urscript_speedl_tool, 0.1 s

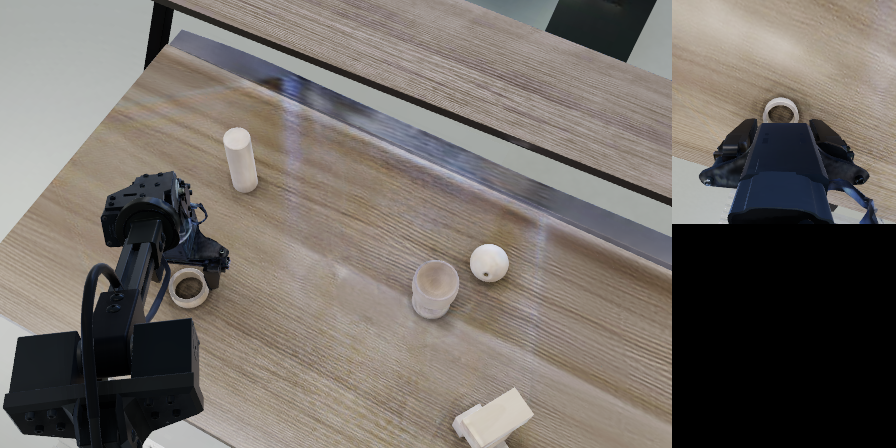R -159 757 354, 0 100 0, 99 0 -11, 55. Camera 810, 0 88 48, 100 0 0

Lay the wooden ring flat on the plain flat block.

speedl(in_tool([-0.005, 0.001, 0.024, 0.00, 0.00, 0.00]), a=5)
rq_move(2)
